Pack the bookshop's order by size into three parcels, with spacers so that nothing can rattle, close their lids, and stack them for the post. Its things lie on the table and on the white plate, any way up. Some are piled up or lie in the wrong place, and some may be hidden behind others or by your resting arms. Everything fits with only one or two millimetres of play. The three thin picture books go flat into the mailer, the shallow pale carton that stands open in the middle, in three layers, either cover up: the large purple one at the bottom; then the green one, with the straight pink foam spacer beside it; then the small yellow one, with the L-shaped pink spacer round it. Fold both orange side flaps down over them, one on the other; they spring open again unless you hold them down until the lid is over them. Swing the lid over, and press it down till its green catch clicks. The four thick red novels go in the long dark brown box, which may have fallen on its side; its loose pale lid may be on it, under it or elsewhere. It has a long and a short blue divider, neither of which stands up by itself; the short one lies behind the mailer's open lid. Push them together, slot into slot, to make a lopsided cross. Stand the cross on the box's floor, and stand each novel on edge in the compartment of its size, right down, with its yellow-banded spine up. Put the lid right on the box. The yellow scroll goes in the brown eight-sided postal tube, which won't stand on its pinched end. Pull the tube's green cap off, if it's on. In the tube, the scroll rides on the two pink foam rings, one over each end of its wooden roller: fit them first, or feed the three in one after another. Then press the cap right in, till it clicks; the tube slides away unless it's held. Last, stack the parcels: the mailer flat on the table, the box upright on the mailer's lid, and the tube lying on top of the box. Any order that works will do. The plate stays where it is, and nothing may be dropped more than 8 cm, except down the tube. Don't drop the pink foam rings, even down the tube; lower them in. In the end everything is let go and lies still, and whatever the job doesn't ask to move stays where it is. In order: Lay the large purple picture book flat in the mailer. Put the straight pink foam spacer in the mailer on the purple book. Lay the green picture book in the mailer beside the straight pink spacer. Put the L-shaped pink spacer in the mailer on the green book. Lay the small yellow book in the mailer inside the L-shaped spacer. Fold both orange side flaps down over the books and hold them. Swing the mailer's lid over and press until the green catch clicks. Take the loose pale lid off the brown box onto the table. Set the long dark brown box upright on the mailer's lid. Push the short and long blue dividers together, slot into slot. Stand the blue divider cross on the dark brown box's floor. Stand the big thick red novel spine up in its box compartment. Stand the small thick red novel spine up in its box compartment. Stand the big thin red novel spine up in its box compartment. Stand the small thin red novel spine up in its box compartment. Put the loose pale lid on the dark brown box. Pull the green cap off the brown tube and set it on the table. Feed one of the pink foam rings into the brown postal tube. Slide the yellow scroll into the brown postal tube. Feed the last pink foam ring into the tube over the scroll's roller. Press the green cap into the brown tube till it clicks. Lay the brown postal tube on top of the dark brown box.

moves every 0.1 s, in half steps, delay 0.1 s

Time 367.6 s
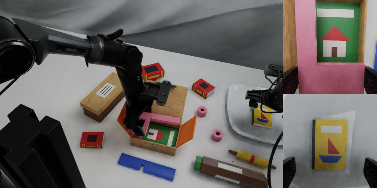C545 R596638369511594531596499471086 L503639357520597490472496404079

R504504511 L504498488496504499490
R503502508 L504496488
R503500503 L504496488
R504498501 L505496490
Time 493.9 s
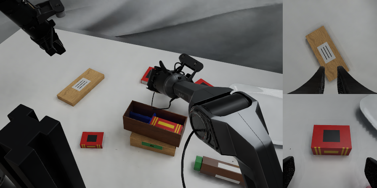C545 R545641395557564551567500426089 L442601395532589531547514413016

R508492504
R505492502
R503494501
R501494502
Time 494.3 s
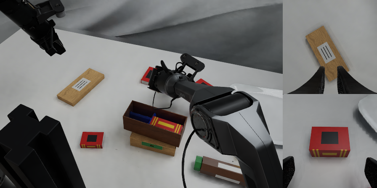C545 R546641395558564551566500425089 L442601395532589531547514413016

R501494502
R500496500
R500496500
hold
hold
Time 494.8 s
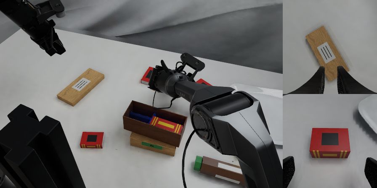C545 R546640395558564551566500425089 L442601395532589531547514413016

hold
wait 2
R516518516
R531536530
R536542536
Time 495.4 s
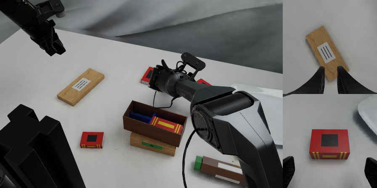C545 R547640396558563551566501425089 L442601395532589531547514413016

R531546534
R516536522
R503524516497494499500
R497514510497494499494
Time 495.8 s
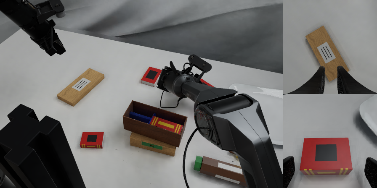C545 R553646400559564550565501424089 L442601395532589531547514413016

R494512508498494501494
R494512508
R496512506
R496510506
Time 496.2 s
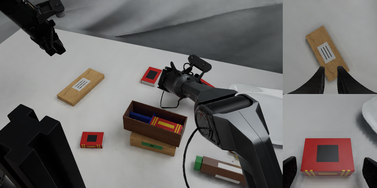C545 R553646401558564551566501425084 L442601395532589531547514413016

R495510504
R497506503498500501495
R498504501500500500495
hold
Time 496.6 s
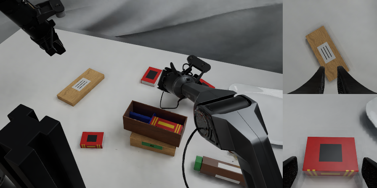C545 R553647402557564551567500426080 L442601395532589531547514413016

hold
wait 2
R501502497500500500494
R501502497500500500494
hold
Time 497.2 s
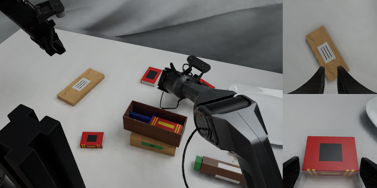C545 R553647401557564551567500426075 L442601395532589531547514413016

hold
R499494503
R499496503
R499496503500500500480
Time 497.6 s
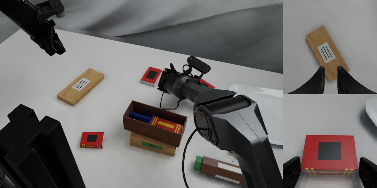C545 R553648401557564551567500425073 L442601395532589531547514413016

R498496501500500500480
R500496500500500500489
R498496501500500500490
R500496500500500500490
R498496501
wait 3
R500484500
R499472498
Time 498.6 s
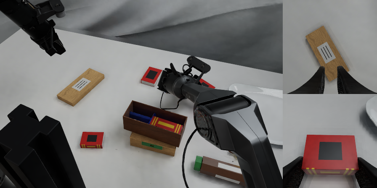C545 R553648401557564551567500426064 L442601395532589531547514413016

R483432493496488493490
R467394490490474484490
R456388481481460475490
R445404474474452469490
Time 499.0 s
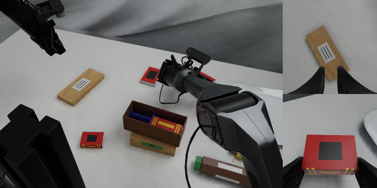C545 R550636401555563554573495431064 L442601395532589531547514413016

R445434468467448465490
R449458467464450464490
R452470466464450462490
R454474465464450462490
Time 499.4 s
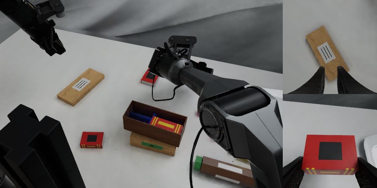C545 R541624398550563560586472457064 L442601395532589531547514413016

R454476465464450462490
R455478467466450461490
R456480464466450461490
R458482464467450460490
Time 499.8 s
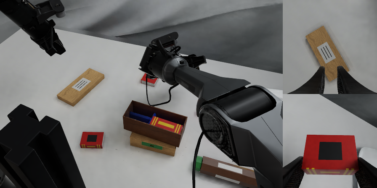C545 R533619394546564562585449490064 L442601395532589531547514413016

R458484464467450460490
R458484464468450462490
R459486461470450462490
R461488460470450462490
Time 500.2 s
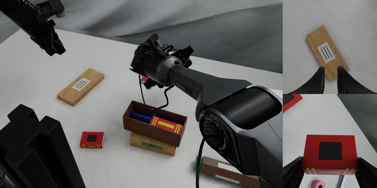C545 R526616389541566563570433524064 L442601395532589531547514413016

R461490460471450459490
R462490462471448459490
R463490460471448459490
R463490460472448461490
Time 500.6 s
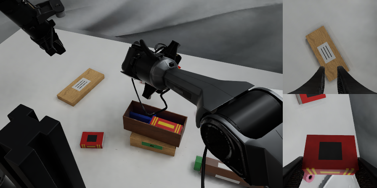C545 R519613383537567564543426552064 L442601395532589531547514413016

R465492459472448461490
R465492459474448460490
R467494458473448458490
R468494456475448458490
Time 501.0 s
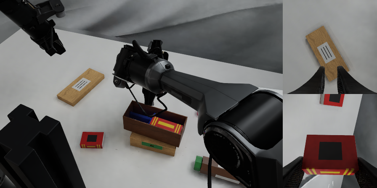C545 R513611377532569565508430571064 L442601395532589531547514413016

R470496455476448460490
R470496455476448460490
R471498457476448460490
R473500457476446460490
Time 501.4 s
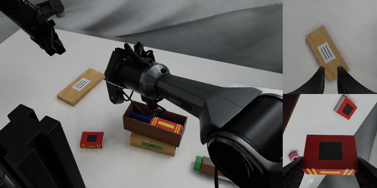C545 R507609371528571565472442576064 L442601395532589531547514413016

R474502456476446460490
R474502456478446459490
R474506456478446459490
R476508455477446457490
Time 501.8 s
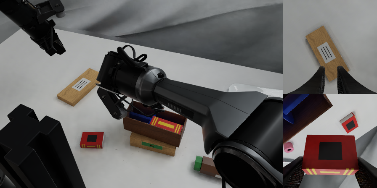C545 R502609364524573564438461568064 L442601395532589531547514413016

R478518455477448457490
R481528456475450458490
R485534463477458463490
R489536468481466469490
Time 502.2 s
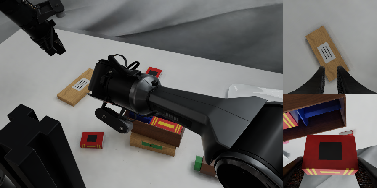C545 R499611358522575562414485549064 L442601395532589531547514413016

R495532474485476475490
R497528480488484483490
R502522487492492488490
R503520490494496494490
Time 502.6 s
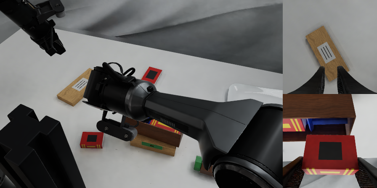C545 R497613355522577561407497537064 L442601395532589531547514413016

R504518492494500496490
R502518493496500495490
R502516495
R502516495
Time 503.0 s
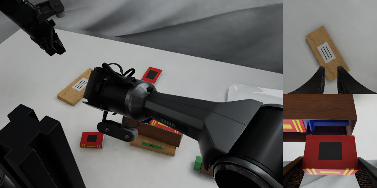C545 R497613354522577560407498536064 L442601395532589531547514413016

R502516495
R503512497
R501506497
hold
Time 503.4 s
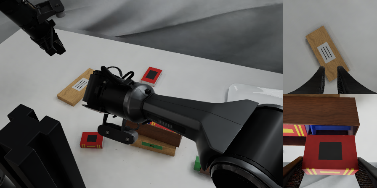C545 R497615354523577559407501536064 L442601395532589531547514413016

hold
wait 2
R501512502
R499526503
R494532502
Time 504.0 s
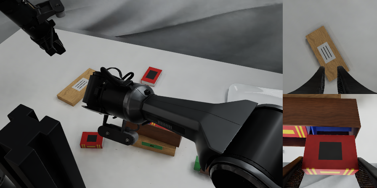C545 R498616353524577559407502537064 L442601395532589531547514413016

R488530502
R484524501502498506490
R481524500502498506490
R483526499500498506490
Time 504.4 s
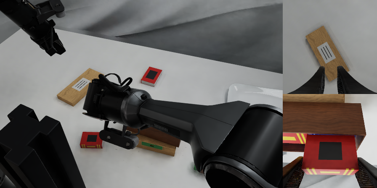C545 R498619353526576559407503538064 L442601395532589531547514413016

R485530499498498505490
R487536498498498505490
R487542498498498505490
R487548498496498506490
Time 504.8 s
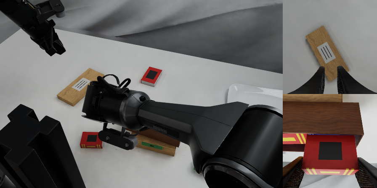C545 R498619353526575560407502538064 L442601395532589531547514413016

R485546499496496506490
R487542498494498506490
R492516501498498505490
R496502501
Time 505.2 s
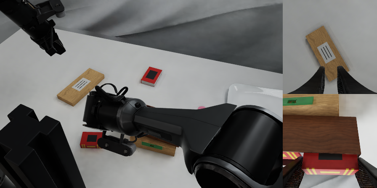C545 R496625353524577560407502536064 L442601395532589531547514413016

R496502501
R496502501
hold
hold
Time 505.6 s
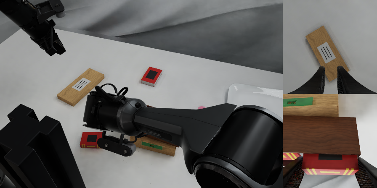C545 R496625353524577559407502535064 L442601395532589531547514413016

hold
R500500500501502502514
R500500500501502502510
R500500500500500500506
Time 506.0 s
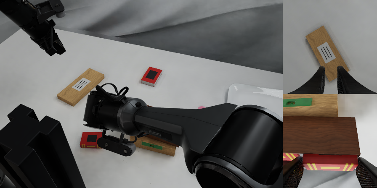C545 R496625353524577559407501536070 L442601395532589531547514413016

hold
hold
hold
hold
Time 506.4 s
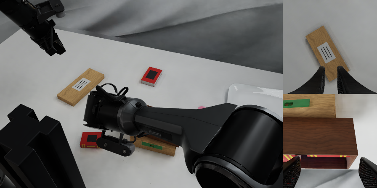C545 R495625353523577559407500536074 L442601395532589531547514413016

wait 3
R503486501 L518504509501500496506
R505472502500502500500 L538508519503500490506
R515454499496508506500 L574518538506496481519
R523438494492514513500 L609528554510492473517
R537444483487526530492 L628536558511488469524
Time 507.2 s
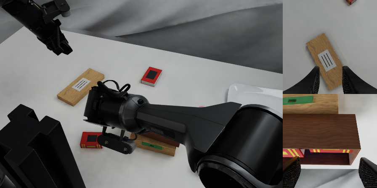C545 R497622353523578557407500538074 L448603399537587534548514413032

R546456474482536540492 L631540557508484468517
R545468466479542549491 L631548548506480468524
R543478460477544550494 L629552543504476469517
R534482457475544551492 L625560533502472470522
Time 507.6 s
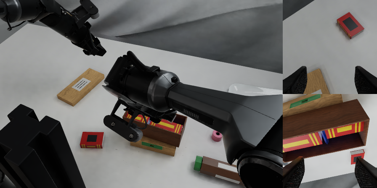C545 R504615350515588546419485556063 L470609408547577543556511418064

R526484457476544553494 L624568528500468470514
R516484459474544555492 L615582516500462475507
R509484463474544555494 L606592508499458477500
R502484468474544555492 L589604495501452483500
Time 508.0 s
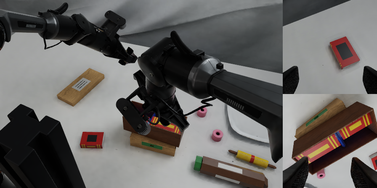C545 R510612344500595531442475577052 L490620413550569553570503429081

R496482470476544555495 L575612485500450487500
R492478475476544555494 L550604479502454495500
R490474482478546554500 L530592475502458499500
R488470489479546556500 L509566478503470501500
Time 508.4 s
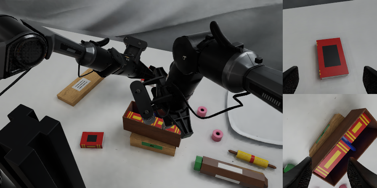C545 R512610339479596519471475592044 L503636410540565565585500448081

R487468494479546556500 L501548483503478501500
R486466503481546555500 L496528489501488502500
R487464511481548555500 L494516496501492502500
R491462518483548555500 L494512496
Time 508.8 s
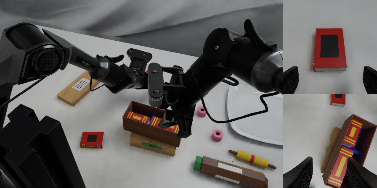C545 R511606338457589515502484599043 L504642408532564570591501458081

R494462521482548553500 L496510495
R498464524486540547500 L498512494
R498466524488534540500 L497512492
R498472520494524527500 L498510494
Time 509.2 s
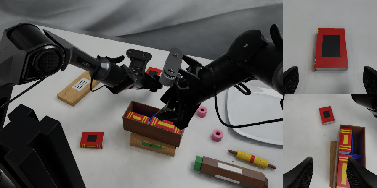C545 R512602340439577519529499596043 L504643408531564571591501460081

R499476515496518520500 L499506496
R499484509499512511500
R498488507503508508500
R498490505503504503500
